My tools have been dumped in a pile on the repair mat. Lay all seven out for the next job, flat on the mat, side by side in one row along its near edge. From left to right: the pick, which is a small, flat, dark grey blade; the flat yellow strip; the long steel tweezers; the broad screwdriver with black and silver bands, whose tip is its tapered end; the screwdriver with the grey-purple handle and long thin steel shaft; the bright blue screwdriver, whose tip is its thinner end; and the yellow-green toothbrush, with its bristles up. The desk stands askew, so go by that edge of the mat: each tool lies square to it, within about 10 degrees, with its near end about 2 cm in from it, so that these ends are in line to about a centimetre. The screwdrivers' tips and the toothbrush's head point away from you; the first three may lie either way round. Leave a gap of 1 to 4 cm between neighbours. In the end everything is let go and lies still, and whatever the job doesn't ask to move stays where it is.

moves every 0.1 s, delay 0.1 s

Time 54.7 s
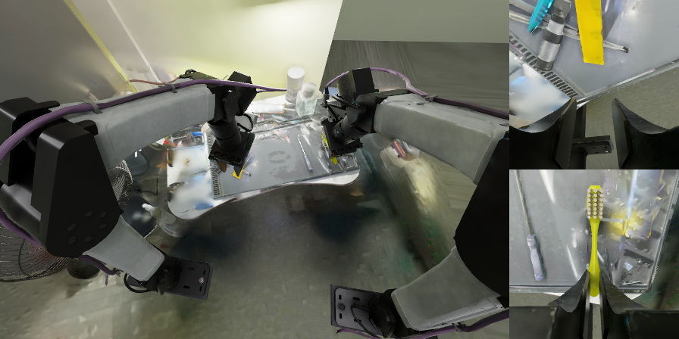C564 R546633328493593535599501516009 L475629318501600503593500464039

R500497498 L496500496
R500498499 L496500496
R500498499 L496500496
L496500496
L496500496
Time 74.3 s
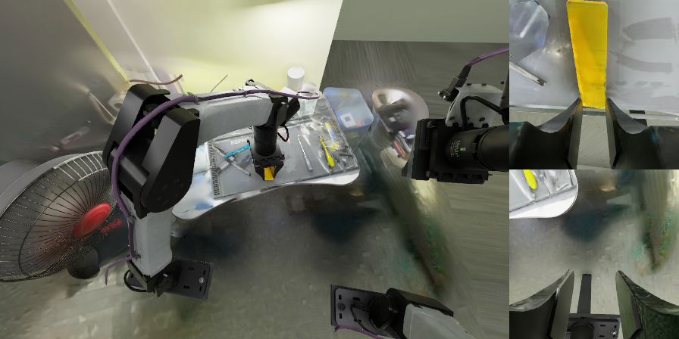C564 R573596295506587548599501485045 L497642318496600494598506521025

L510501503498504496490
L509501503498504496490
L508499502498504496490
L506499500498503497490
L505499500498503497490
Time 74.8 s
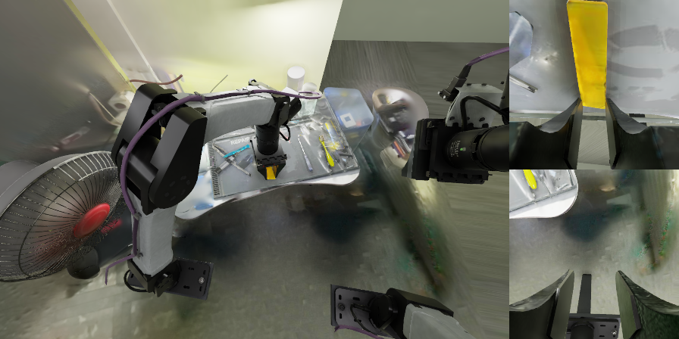C564 R573596295506587548599501485045 L498643319497600493598504519025

L504499499498502498490
L504499499498502498490
L504499499498502498490
L504499499498502498490
L504499499498502498490
L504499499498502498490
L504499499499502498514
L503499499499502498511
L502499499499501499509
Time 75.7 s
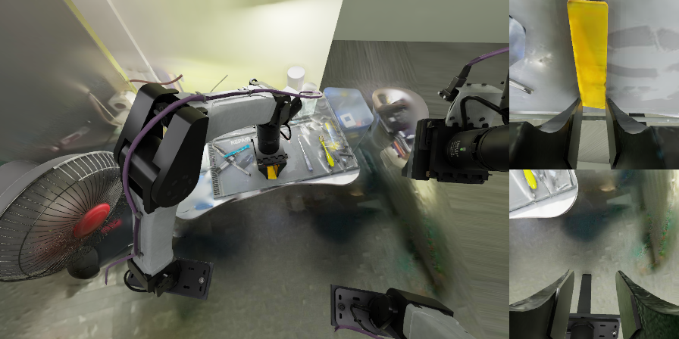C564 R573596295506587548599501485045 L499643320498600492598503518030

hold
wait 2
L502483500502501497500
L502467501505501494500
L496453501508506493500
L489439500511510491500
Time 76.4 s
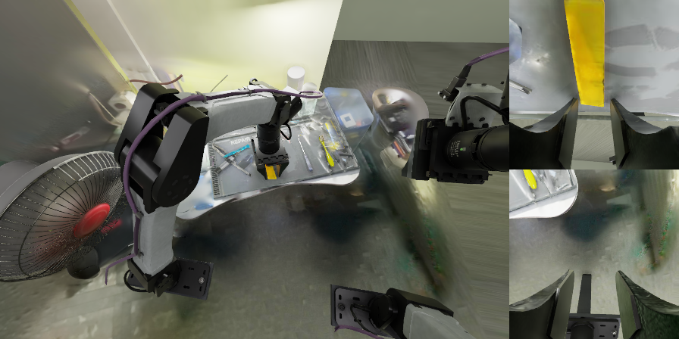C564 R573596295506587548599501485045 L500642320499600492598502517035

L472438498511519492500
L455448493508527496500
L438466490505536501500
L430478486503542505500
L427481484503547505500
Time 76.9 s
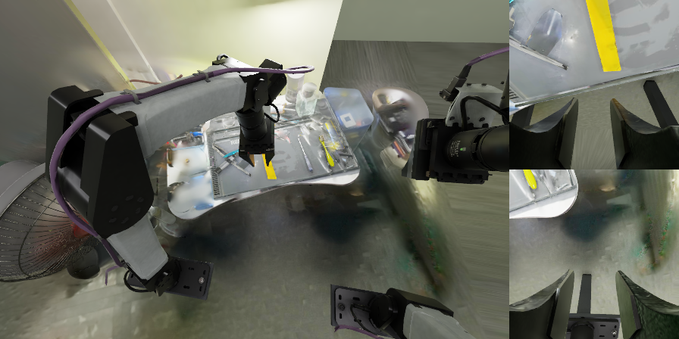C564 R573596295506587548599501485045 L491626322507600503599493490035

L428479486504550505500
L436481490505547504500
L443485493504544503500
L458496497503535503500
L470503501502527503500
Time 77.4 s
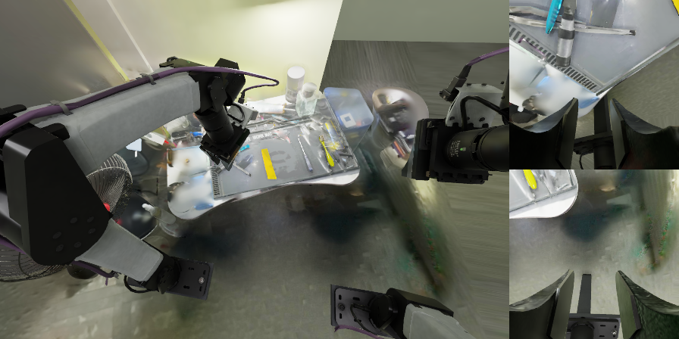C564 R573596295506587548599501485045 L470623320505600504581498442035

L485511507502518502500
L496517514503511501500
L498515513503505500500
L497510508502502500500
L496502504
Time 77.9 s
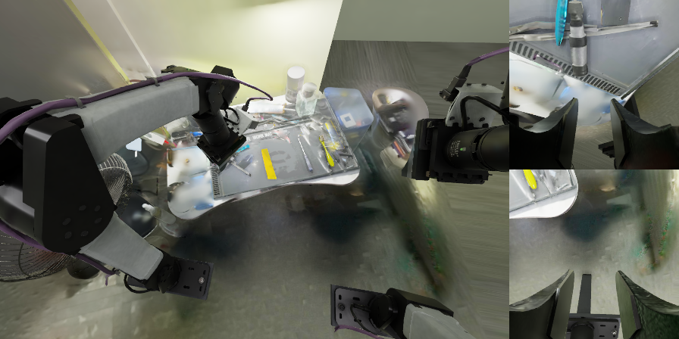C564 R573596295506587548599501485045 L467628322504600502569499428035

L495499502
L495499500
L495499500
L495499500
L495499499
L495499499
L495499499
L495499499
L495499499
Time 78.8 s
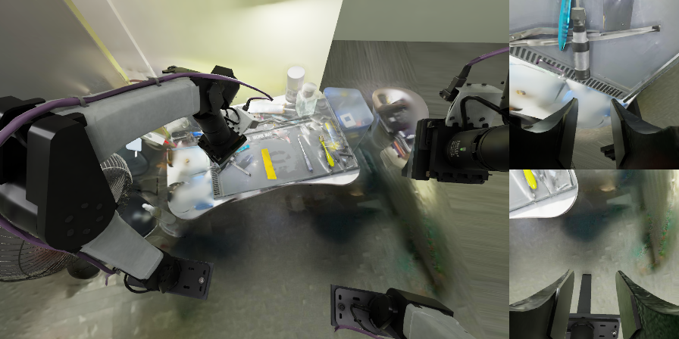C564 R573596295506587548599501485045 L467629323504600503568499427035

L496498499
L497496500
L499495501
L499495501
L499495501
L499495501
L499495501
L499495501
L499495501
L499495501
L499495501
L499495501
L500496500
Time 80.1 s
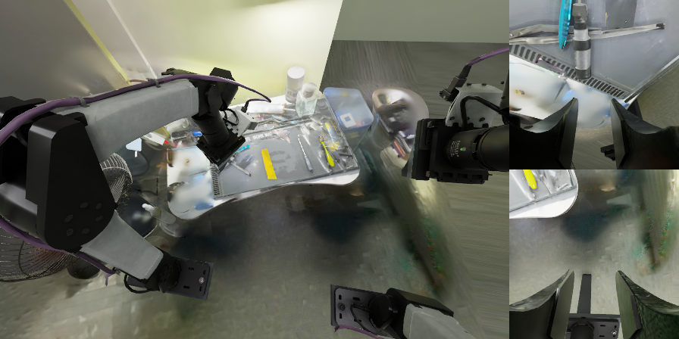C564 R573596295506587548599501485045 L466629322504600503569499427035

L500497500
hold
hold
hold
L502511504
L503520508
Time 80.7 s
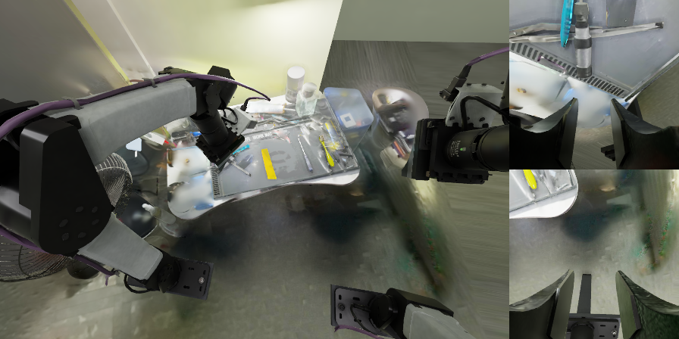C564 R573596295506587548599501485045 L466628323504600504569500427035

L504526510500501500500
L503524508
L503526507497501501500
L502524506497501501500
L502524506497501501500
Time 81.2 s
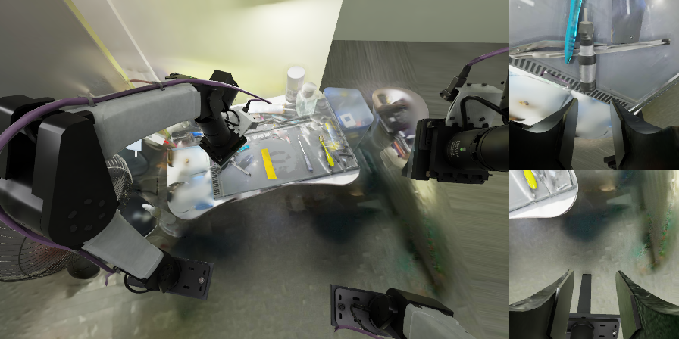C564 R573596295506587548599501485045 L467633325505600506568501427035

L502523505
L502520503
L501520502497500502500
L501520502497500502500
L501521501497500502500
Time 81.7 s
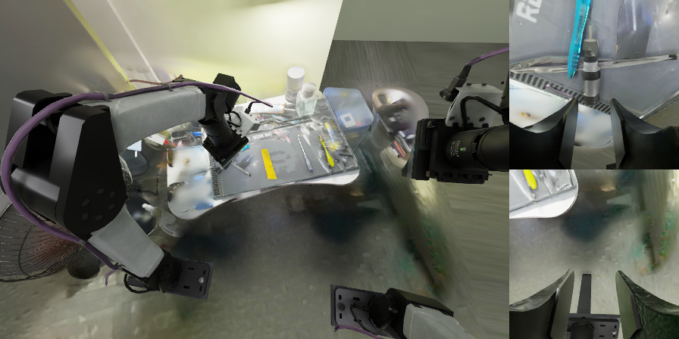C564 R573596295506587548599501485045 L468636327506600507568501426035

L501521501497500502500
L500518500496500502500
L500516499496500502500
L500514498496500502500
L500512499497500501500
